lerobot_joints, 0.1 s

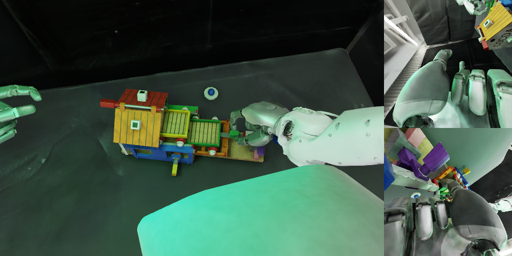R joints 110 -39 -59 103 -57 -31 -13, 441 -106 87, 1 44 -90, -100 6 2, 13, tips -43 -84 195, -42 -104 195, -25 -78 97, -5 -81 92, 14 -86 82. L joints 34 -71 59 81 -26 39 -7, 479 312 312, -2 -99 -13, 83 6 -56, 39, tips -49 71 197, -48 118 197, -27 76 99, -5 78 94, 13 84 84. Camera 159 60 799, 41 -7 -91, -17 -98 0
{"right_j1.pos": 110.2, "right_j2.pos": -39.5, "right_j3.pos": -59.1, "right_j4.pos": 103.0, "right_j5.pos": -56.6, "right_j6.pos": -31.0, "right_j7.pos": -12.6, "right_grip.pos": 14, "right_thumb_x.pos": -42.5, "right_thumb_y.pos": -83.6, "right_thumb_z.pos": 195.2, "right_index_x.pos": -41.6, "right_index_y.pos": -104.3, "right_index_z.pos": 195.3, "right_middle_x.pos": -25.2, "right_middle_y.pos": -78.0, "right_middle_z.pos": 96.9, "right_ring_x.pos": -4.7, "right_ring_y.pos": -80.9, "right_ring_z.pos": 91.5, "right_little_x.pos": 13.6, "right_little_y.pos": -86.3, "right_little_z.pos": 81.7, "left_j1.pos": 33.9, "left_j2.pos": -71.2, "left_j3.pos": 58.9, "left_j4.pos": 80.6, "left_j5.pos": -25.8, "left_j6.pos": 38.6, "left_j7.pos": -6.9, "left_grip.pos": 41, "left_thumb_x.pos": -49.2, "left_thumb_y.pos": 71.0, "left_thumb_z.pos": 196.9, "left_index_x.pos": -48.0, "left_index_y.pos": 118.0, "left_index_z.pos": 197.1, "left_middle_x.pos": -26.5, "left_middle_y.pos": 76.1, "left_middle_z.pos": 98.6, "left_ring_x.pos": -5.5, "left_ring_y.pos": 78.4, "left_ring_z.pos": 94.0, "left_little_x.pos": 12.8, "left_little_y.pos": 84.2, "left_little_z.pos": 83.9}

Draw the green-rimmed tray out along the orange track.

{"right_j1.pos": 110.6, "right_j2.pos": -40.1, "right_j3.pos": -59.5, "right_j4.pos": 103.3, "right_j5.pos": -56.8, "right_j6.pos": -30.7, "right_j7.pos": -12.2, "right_grip.pos": 0, "right_thumb_x.pos": -42.6, "right_thumb_y.pos": -83.4, "right_thumb_z.pos": 195.3, "right_index_x.pos": -41.6, "right_index_y.pos": -104.3, "right_index_z.pos": 195.3, "right_middle_x.pos": -25.2, "right_middle_y.pos": -78.1, "right_middle_z.pos": 96.8, "right_ring_x.pos": -4.7, "right_ring_y.pos": -80.9, "right_ring_z.pos": 91.5, "right_little_x.pos": 13.6, "right_little_y.pos": -86.3, "right_little_z.pos": 81.7, "left_j1.pos": 33.9, "left_j2.pos": -71.2, "left_j3.pos": 58.9, "left_j4.pos": 80.6, "left_j5.pos": -25.8, "left_j6.pos": 38.6, "left_j7.pos": -6.9, "left_grip.pos": 42, "left_thumb_x.pos": -48.9, "left_thumb_y.pos": 71.7, "left_thumb_z.pos": 196.7, "left_index_x.pos": -48.0, "left_index_y.pos": 117.9, "left_index_z.pos": 197.1, "left_middle_x.pos": -26.5, "left_middle_y.pos": 76.1, "left_middle_z.pos": 98.5, "left_ring_x.pos": -5.5, "left_ring_y.pos": 78.4, "left_ring_z.pos": 94.0, "left_little_x.pos": 12.8, "left_little_y.pos": 84.3, "left_little_z.pos": 83.8}
